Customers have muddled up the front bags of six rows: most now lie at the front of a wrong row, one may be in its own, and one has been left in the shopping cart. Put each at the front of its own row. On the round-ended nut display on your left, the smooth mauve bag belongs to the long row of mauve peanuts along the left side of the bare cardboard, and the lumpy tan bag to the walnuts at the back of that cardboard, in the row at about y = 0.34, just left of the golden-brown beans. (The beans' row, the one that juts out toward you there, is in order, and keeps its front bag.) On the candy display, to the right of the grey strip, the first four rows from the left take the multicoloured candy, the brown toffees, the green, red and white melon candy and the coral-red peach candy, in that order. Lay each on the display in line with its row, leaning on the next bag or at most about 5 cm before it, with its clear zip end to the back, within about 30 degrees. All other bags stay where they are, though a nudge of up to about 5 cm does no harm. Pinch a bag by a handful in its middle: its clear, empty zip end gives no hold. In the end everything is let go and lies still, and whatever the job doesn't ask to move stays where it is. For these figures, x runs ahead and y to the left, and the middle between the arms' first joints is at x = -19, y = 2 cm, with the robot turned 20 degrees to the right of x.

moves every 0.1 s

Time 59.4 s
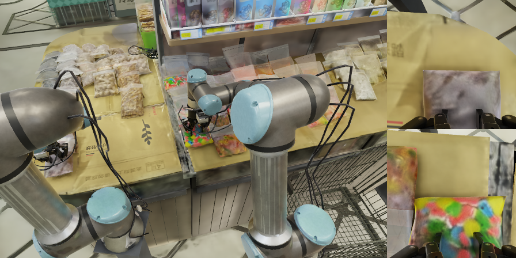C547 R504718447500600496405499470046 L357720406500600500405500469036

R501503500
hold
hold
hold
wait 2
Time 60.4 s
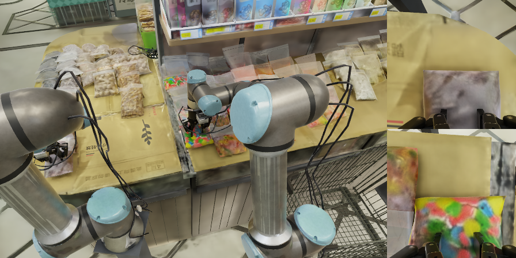C547 R505719446501600495405500470055 L357719406500600500405500469045

R499461501500500500540 L500461499500500500540
R499445500500500500525 L501445498499500500535
R501428494500500500511 L502427493499500500521
R502416488 L504415487499500500510
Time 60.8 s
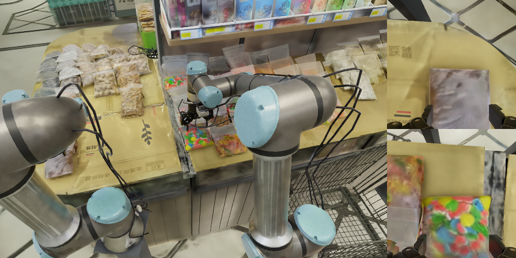C547 R505710446501600495405500470086 L357710406500600500405500469077

R505411477 L507410477500500500510
R507409468 L509408468
R508421465 L510420464
R508433465 L510432463
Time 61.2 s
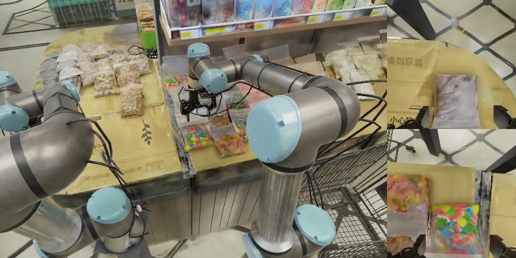C547 R506687440501600495405500470088 L359686399500600500405500469087

R506454474 L508453472
R504471483 L505471481
R502484490 L503484489
R501491495 L502493494
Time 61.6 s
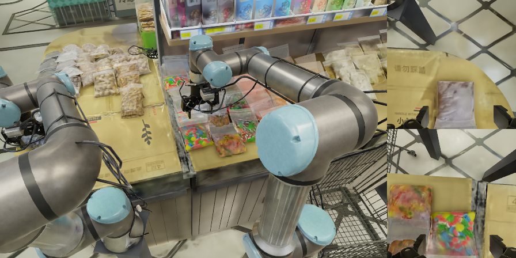C547 R508678435501600495405500470088 L360678394500600500405500469087

R500496498 L501497496
L500499498
R499501502
R499503502
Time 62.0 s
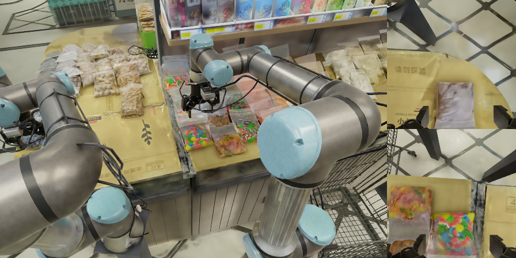C547 R508676434501600496405500470088 L360677393500600500405500469087

R499503502
R499503502
R499503501
R500502501
hold
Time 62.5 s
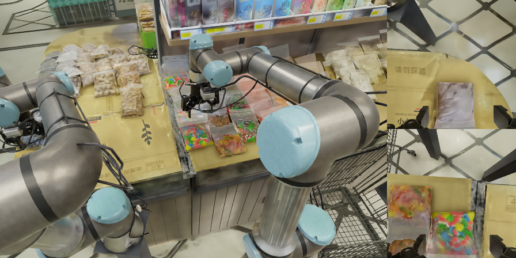C547 R508677435501600496405500470088 L360677393500600500405500469087

hold
hold
hold
hold
